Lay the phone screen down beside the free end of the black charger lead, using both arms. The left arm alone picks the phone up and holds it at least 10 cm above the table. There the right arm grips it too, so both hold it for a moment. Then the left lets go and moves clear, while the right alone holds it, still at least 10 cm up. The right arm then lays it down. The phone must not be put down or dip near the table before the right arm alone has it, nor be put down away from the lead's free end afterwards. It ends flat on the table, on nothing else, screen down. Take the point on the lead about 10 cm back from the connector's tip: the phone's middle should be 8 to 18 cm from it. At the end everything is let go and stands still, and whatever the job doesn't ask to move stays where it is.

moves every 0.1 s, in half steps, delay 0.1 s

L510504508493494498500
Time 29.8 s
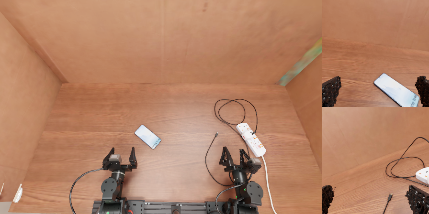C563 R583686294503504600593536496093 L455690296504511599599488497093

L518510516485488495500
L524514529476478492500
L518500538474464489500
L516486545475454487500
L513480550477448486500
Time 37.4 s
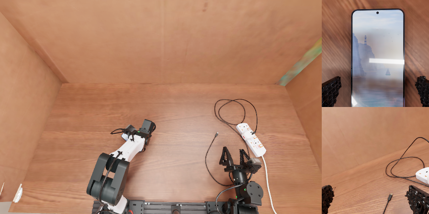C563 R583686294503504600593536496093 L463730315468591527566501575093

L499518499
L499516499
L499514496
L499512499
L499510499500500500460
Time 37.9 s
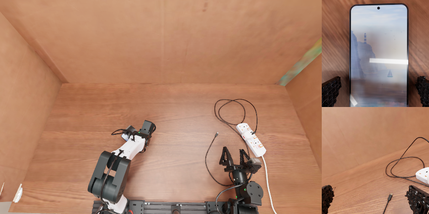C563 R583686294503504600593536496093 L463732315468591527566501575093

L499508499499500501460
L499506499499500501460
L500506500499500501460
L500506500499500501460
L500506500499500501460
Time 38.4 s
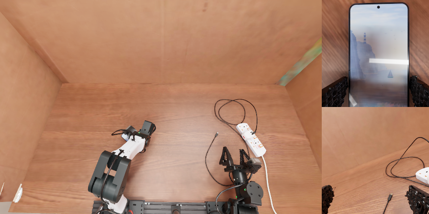C563 R583686294503504600593536496093 L463733315468591527566501575075

L500506500
L500504500
L500504500
L499504499
L500504500
L500504500
L501504499
L501504499
L501504499
L501504499
L501504499
L501504499
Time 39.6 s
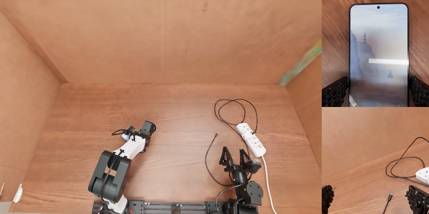C563 R583686294503504600593536496093 L463733315467590527566501575075

L501504499
R490498509495494507500 L503492500
R479494516492488512500 L504478499
R466492525486482523500 L511448501503502492490
R453476529489474529500 L521420505509506483490
R456464526493476528500 L526412514514506479490
R456468526492476527500 L540394526523510471490
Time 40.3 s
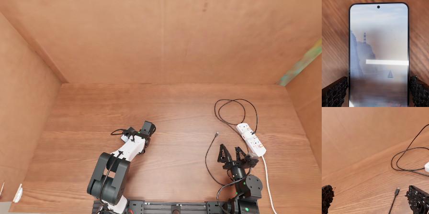C563 R579688299493514599589546500093 L464729311470592523567503574075

R452468527493476528500 L548386529526512466490
R452466527493476528500 L550384528527512464490
R450466529492474529500 L559382530529514463490
R450464529492474529500 L567384526527514462490
R449464527493474528500 L568388522526514463490
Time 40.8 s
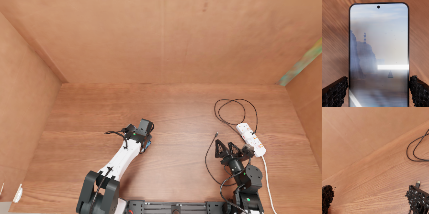C563 R573686303480520596581559505093 L471717313486594532571487569075

R448466526492474529500 L574388519526516460490
R448466529492474529500 L583388517527518459490
R449466527492474529500 L584390515526516460490
R448466526492474529500 L589390514527516459490
R445466526490472531500 L591388514528516456490
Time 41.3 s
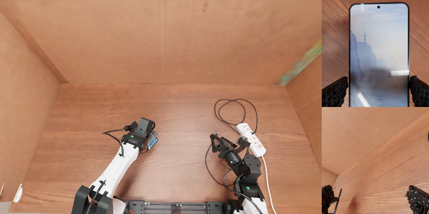C563 R564685309461523589567573510093 L483706313509591540573467560075

R448466526492474529500 L587390513528514456490
R443466527490472531500 L591388514529514452490
R439468528487470533500 L594384512531516448490
R449466522493476528500 L579396507526512455490
R445468523490474531500 L571406498523516454490
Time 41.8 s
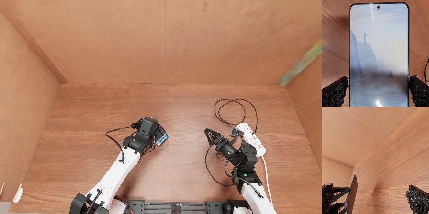C563 R555683315445523580551585511093 L498695316532581549567444549075

R436470525487470533500 L570414493524518452490
R429470529483466537500 L564422488524522446490
R425472528480464540500 L556436479521524446490
R427474523478462541500 L548442475520526444490
R428478522477462543500 L538444476520528444490
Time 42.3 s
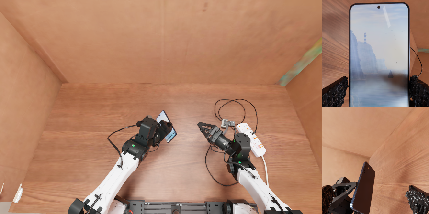C563 R545681320429517569532594510093 L509689318555563555555423533075

R437482514475462541500 L529444476518528446490
R444484510473462541500 L528444474518530446490
R456486505474466534500 L531444472520532447490
R462490502475470529500 L530452470517532447490
R466492501482480519500 L528466469512534451490
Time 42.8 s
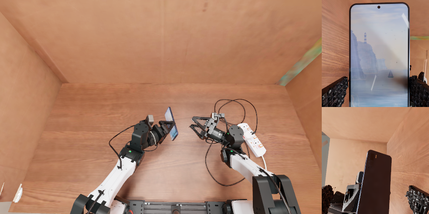C563 R535679324414504551505600502093 L514682319579527555527404509075

R467492503488486511500 L524474470508534452490
R470490506494492505500 L520474471505530461490
R473488511500494503500 L517478471500526470490
R478490512 L511478474498520480490
R480494513 L505476479499514487490
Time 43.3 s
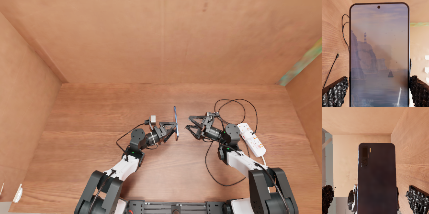C563 R531678324411502545501600497093 L518681317589504545505400501075

R480494513 L502474482500510492490
R482494513 L501472486505508493490
R484494515 L499472487506508495490
R484492518 L499472487506508495490
R485492516 L499474490504506496490
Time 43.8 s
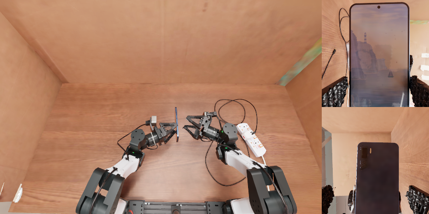C563 R528678324410502544501600497093 L519681316591503542502400503075

R489494515 L499476493504504496490
R494494514 L499478496506502497490
R494496514 L500480497
R492494512 L500486500
R492494512 L499492501
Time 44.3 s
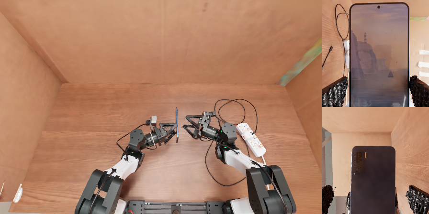C563 R528678325410502544501600497093 L519678315592501540501400501075

R495494510 L500496503
R497498506
hold
hold
hold
